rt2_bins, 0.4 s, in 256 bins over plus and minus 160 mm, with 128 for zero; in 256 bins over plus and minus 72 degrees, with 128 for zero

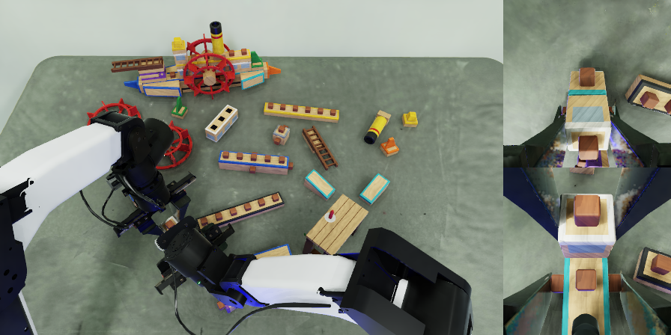R 281 127 22, 55 46 -70, 66 -75 2, 54. L 303 148 61, -19 -19 -96, 68 -73 1, 31. Camera -7 -8 715, 57 0 -82, 1 -100 0

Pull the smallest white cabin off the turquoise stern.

0 119 119 110 121 134 130 216 129 129 121 129 129 128 255
